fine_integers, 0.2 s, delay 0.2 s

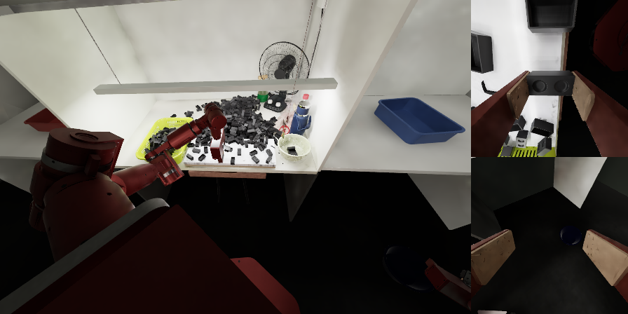R 592 -396 -26, 76 2 -65, 2 -100 0, 74. L 448 506 32, 0 0 -100, -80 -60 0, 42. Base. Head 42 50. Camera 110 51 663, 46 47 -75, 66 -75 -6
59170,-39637,-2576,-28487,-364,-13027,7400,44831,50643,3185,28060,-14048,25,4195,0,0,0,7324,8723

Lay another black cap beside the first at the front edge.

59179,-39622,-2575,-28486,-361,-13031,7400,44702,50824,1850,28137,-13922,-2,3039,-9,0,-2,7318,8720
